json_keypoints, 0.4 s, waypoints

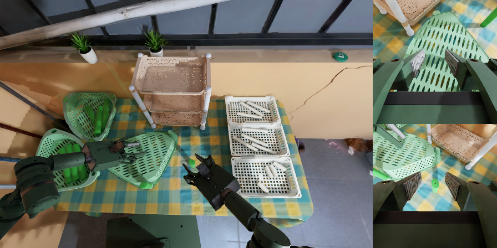R 461 -286 114, 59 32 -74, 49 -87 0, 52. L 564 -72 68, 27 -51 -82, -88 -47 0, 45. Base. Camera 353 -271 700, 42 -3 -91, -16 -99 -4
{"right": {"points": [390.2, -325.3, 203.4, 443.1, -254.8, 114.3, 478.3, -318.1, 114.5]}, "left": {"points": [530.9, -11.1, 165.5, 535.0, -87.6, 67.5, 592.6, -56.6, 67.6]}, "base": [0.0, 0.0, 0.000]}

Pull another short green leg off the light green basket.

{"right": {"points": [381.1, -166.0, 241.3, 411.8, -114.7, 130.8, 436.9, -184.4, 130.3]}, "left": {"points": [530.9, -11.4, 165.6, 534.6, -88.1, 67.6, 593.0, -56.7, 67.6]}}
